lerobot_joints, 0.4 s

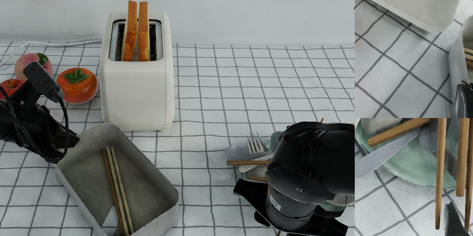R joints 38 104 -59 -25 44 89, 302 -136 37, 25 -15 -96, -51 -86 0, 21. L joints 4 115 -69 -65 39 104, 452 200 56, 41 -53 -74, -79 -61 1, 2. Camera 12 30 520, 73 -2 -68, -1 -100 2
{"right_j1.pos": 38.4, "right_j2.pos": 104.2, "right_j3.pos": -58.7, "right_j4.pos": -25.0, "right_j5.pos": 44.2, "right_j6.pos": 88.9, "right_grip.pos": 21, "left_j1.pos": 3.6, "left_j2.pos": 115.1, "left_j3.pos": -69.1, "left_j4.pos": -64.7, "left_j5.pos": 39.2, "left_j6.pos": 104.2, "left_grip.pos": 2}

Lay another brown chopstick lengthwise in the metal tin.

{"right_j1.pos": 38.4, "right_j2.pos": 104.2, "right_j3.pos": -58.6, "right_j4.pos": -25.0, "right_j5.pos": 44.1, "right_j6.pos": 88.9, "right_grip.pos": 0, "left_j1.pos": 3.6, "left_j2.pos": 115.1, "left_j3.pos": -69.1, "left_j4.pos": -64.7, "left_j5.pos": 39.2, "left_j6.pos": 104.2, "left_grip.pos": 0}
